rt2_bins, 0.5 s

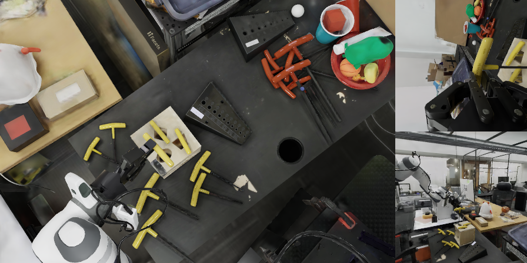R 625 92 292, 2 -97 -25, -12 25 -96, 17. Camera 474 108 1387, 8 -11 -99, -74 -67 1

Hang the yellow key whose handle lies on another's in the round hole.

0 127 126 87 123 123 130 255
